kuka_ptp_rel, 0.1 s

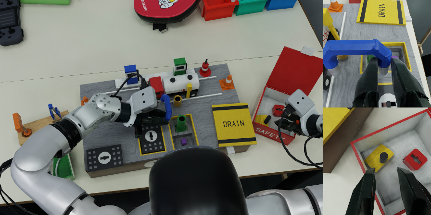R joints -2 -95 31 11 68 9 40, 263 -326 83, 55 34 -76, 53 -85 1, 26. L joints -83 62 -94 -2 -71 3 -44, 279 1 154, -2 -86 -51, -100 0 3, 14. Camera -55 55 849, 46 -7 -88, -14 -99 0

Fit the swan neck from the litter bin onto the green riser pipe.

R: GRIP(25.8)
L: PTP_REL {A1 1.46, A2 -1.16, A3 0.33, A4 0.95, A5 -0.06, A6 -2.06, A7 0.51}
L: GRIP(0.0)
